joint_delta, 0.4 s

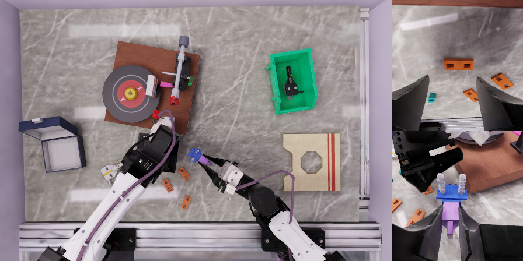R joints 38 96 20 68 -21 -1, 269 -17 98, 51 85 -12, 86 -51 -2, 20. L joints -33 107 72 -50 -3 -24, 266 124 37, 12 -1 -99, -16 -99 -1, 67. Camera 359 1 856, 0 1 -100, 0 -100 -1

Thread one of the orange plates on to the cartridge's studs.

R500500500500500500480 L495506522494498494501
